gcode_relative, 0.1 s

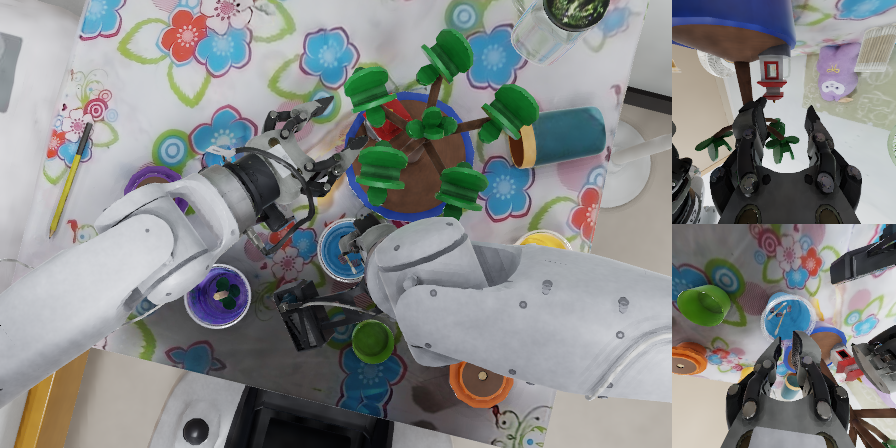R 308 23 101, 9 20 -97, 77 60 20, 14. L 438 85 132, 72 -59 -35, 63 78 -1, 48. Camera 281 65 849, 6 0 -100, 24 -97 2

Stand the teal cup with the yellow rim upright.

T1 G91 G1 X0.0 Y-0.3 Z2.5 A0.0 B0.0 C0.0 S13.7
T2 G91 G1 X-0.4 Y3.4 Z-0.6 A0.4 B0.6 C0.2 S48.7
